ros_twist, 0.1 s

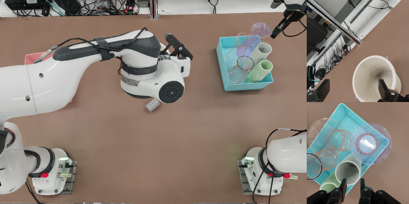R 579 -594 286, -1 3 -100, 67 -75 -3, 26. L 419 -18 385, 80 9 -59, -37 -71 -60, 86. Camera -62 -14 1057, 35 2 -94, 0 -100 -2

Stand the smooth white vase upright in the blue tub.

right_twist: {linear: {x: 0.000, y: 0.000, z: 0.000}, angular: {x: 0.00, y: 0.00, z: 0.00}}
right_gripper: {position: 0.026}
left_twist: {linear: {x: 0.000, y: 0.000, z: 0.000}, angular: {x: 0.00, y: 0.00, z: 0.00}}
left_gripper: {position: 0.086}
